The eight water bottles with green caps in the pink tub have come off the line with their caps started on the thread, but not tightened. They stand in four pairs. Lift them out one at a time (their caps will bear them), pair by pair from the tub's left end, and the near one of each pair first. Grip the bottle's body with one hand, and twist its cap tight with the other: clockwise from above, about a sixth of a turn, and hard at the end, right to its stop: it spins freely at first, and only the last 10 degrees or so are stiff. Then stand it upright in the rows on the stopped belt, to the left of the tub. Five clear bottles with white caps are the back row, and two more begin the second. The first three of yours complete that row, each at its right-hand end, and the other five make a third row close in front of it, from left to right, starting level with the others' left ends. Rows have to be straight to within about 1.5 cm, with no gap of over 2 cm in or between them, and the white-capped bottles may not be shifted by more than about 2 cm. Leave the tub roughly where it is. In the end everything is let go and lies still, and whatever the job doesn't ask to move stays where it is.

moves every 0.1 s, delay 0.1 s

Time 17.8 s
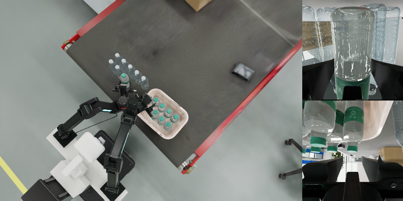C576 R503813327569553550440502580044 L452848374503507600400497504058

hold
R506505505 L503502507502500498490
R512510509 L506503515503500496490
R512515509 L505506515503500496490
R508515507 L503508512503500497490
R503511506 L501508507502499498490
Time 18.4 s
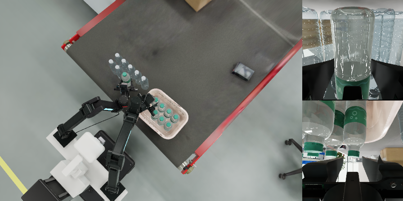C576 R507817329570553548442502581044 L454851378504505600400500504058

R502507505 L501506503
R501504504 L501506500
R500504503 L500507499
R499502502500499500460 L501507499500501501514
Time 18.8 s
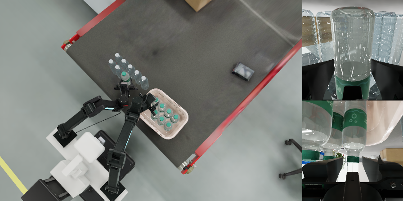C576 R508820330570553549442502581044 L454851380502502600400503502057

R498500502500499500460 L501507499499501502511
R498500502500499500470 L501507499499501502509
R499500501500499500473 L500510499498501504500
R499500501500499500473 L500510499498501504500
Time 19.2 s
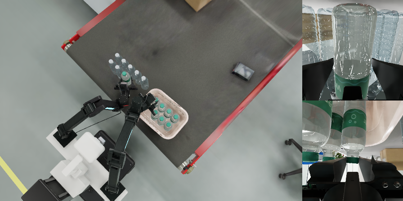C576 R508821330569553549441502581028 L454850380502501600400505502067

R499500501500499500473 L500509499498500504500
R498491501 L499498497498500503500
R498483501 L499486495
R492467497500495500490 L499464491
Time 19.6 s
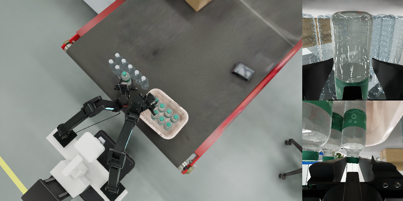C576 R508820330569554549441503581028 L454851379503503600400501503068

R488450494502492499490 L499450488
R486434491505489498490 L498443485
R485427491507488497490 L498443483500500500500
R485429490506487497490 L500454476500508501500
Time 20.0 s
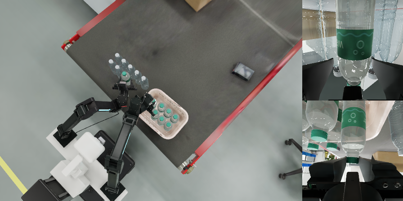C576 R502808327561557555431504573028 L454832374504502600400503504068

R485433489505486498490 L502465469499515502500
R486440490504487498490 L506480471499518502500
R488442492505489498490 L508487475500517501500
R489447494506490498490 L506492480500515501500
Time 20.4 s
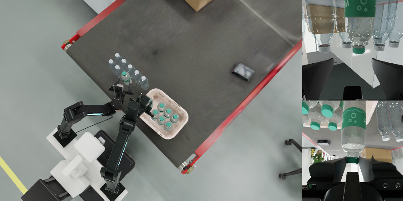C576 R496790322550558564420503560028 L455820364521504598402501521068

R488453497506487498490 L506488476500517500506
R485456500506483498490 L507485472500519500506
R484464503505481498490 L509485469500521500505
R483469506506480499490 L509487468500522500500
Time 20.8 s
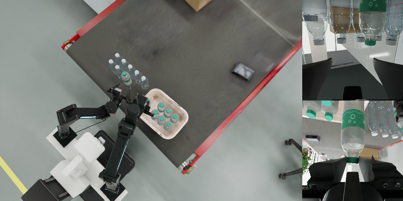C576 R492781321537559572411502545028 L457817354543505590410501543073

R484473509507480498490 L508487468500522501500
R485476510507480498490 L508486467501522501500
R485480512506479498490 L508486467501522501500
R484483512506479499490 L508487467501522501500
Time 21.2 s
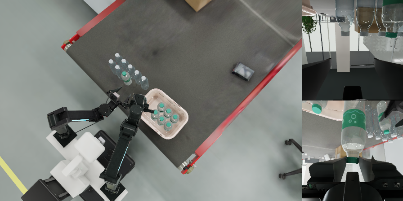C576 R487778322518559578403501522028 L460812342566506575425501566075

R483483511506478499490 L508487467501522501506
R481482510506478499490 L507487466501522501506
R478481507507479499490 L509487468501521501506
R477482504507481499490 L510489473501519501500
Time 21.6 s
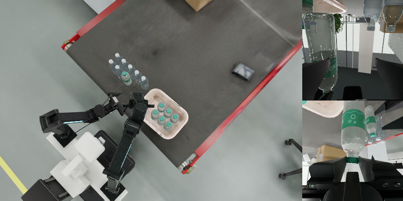C576 R482779325498560580400499498028 L463808330584507554446500584081

R480482503507484499490 L508491479501515501500
R482481501507488499490 L510492490501509500500
R483481499507491499490 L511493499501504499500
R484481499507492499490 L511495502
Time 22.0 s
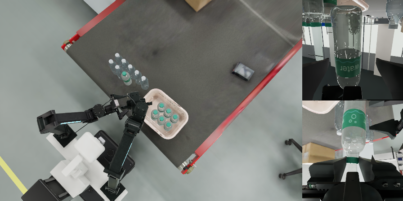C576 R477779326486560579401499483028 L467806323592508538461500592083

R484480499507493500490 L509496502
R485479498507493500490 L508495503501501499500
R485480498507493500490 L508495502
R485480498507493500490 L508495502
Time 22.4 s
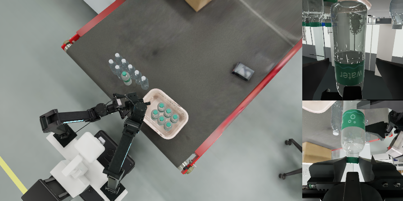C576 R474779325483560578402499479028 L470806324592508537462500593083

R485481499507493500490 L507495502501501499500
R487480500507494500490 L505495501
R490480500506496500490 L502495500
R492480500506496500490 L500495501
